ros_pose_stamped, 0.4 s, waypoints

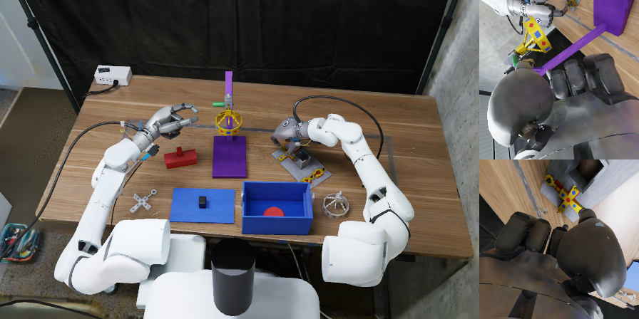R 621 -100 64, -1 6 -100, -76 -65 -3, 36, tips 9 -137 239, 13 -185 243, 17 -136 140, 37 -141 133, 51 -143 120. L 566 203 271, 16 -99 -6, 95 17 -27, 34, tips -38 142 238, -36 184 239, -8 145 143, 13 145 141, 30 153 122. Camera -339 -14 1292, 59 5 -81, 9 -100 1
right_pose: {position: {x: 0.6213, y: -0.1005, z: 0.0645}, orientation: {x: -0.909, y: 0.416, z: 0.016, w: 0.025}}
right_gripper: {position: 0.0359}
right_thumb: {thumb_x: 0.0090, thumb_y: -0.1367, thumb_z: 0.2395}
right_index: {index_x: 0.0134, index_y: -0.1853, index_z: 0.2428}
right_middle: {middle_x: 0.0168, middle_y: -0.1360, middle_z: 0.1397}
right_ring: {ring_x: 0.0366, ring_y: -0.1405, ring_z: 0.1326}
right_little: {little_x: 0.0510, little_y: -0.1430, little_z: 0.1198}
left_pose: {position: {x: 0.5656, y: 0.2034, z: 0.2707}, orientation: {x: 0.390, y: 0.614, z: -0.512, w: 0.458}}
left_gripper: {position: 0.0340}
left_thumb: {thumb_x: -0.0381, thumb_y: 0.1417, thumb_z: 0.2379}
left_index: {index_x: -0.0363, index_y: 0.1840, index_z: 0.2390}
left_middle: {middle_x: -0.0079, middle_y: 0.1447, middle_z: 0.1427}
left_ring: {ring_x: 0.0126, ring_y: 0.1447, ring_z: 0.1407}
left_little: {little_x: 0.0297, little_y: 0.1527, little_z: 0.1221}

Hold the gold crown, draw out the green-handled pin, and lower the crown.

right_pose: {position: {x: 0.5924, y: -0.0705, z: 0.1275}, orientation: {x: -0.936, y: 0.334, z: -0.110, w: 0.030}}
right_gripper: {position: 0.0381}
right_thumb: {thumb_x: 0.0091, thumb_y: -0.1371, thumb_z: 0.2394}
right_index: {index_x: 0.0136, index_y: -0.1848, index_z: 0.2427}
left_pose: {position: {x: 0.5703, y: 0.1628, z: 0.3270}, orientation: {x: 0.336, y: 0.552, z: -0.590, w: 0.483}}
left_gripper: {position: 0.0351}
left_thumb: {thumb_x: -0.0379, thumb_y: 0.1422, thumb_z: 0.2378}
left_index: {index_x: -0.0362, index_y: 0.1837, index_z: 0.2390}
left_ring: {ring_x: 0.0126, ring_y: 0.1447, ring_z: 0.1408}
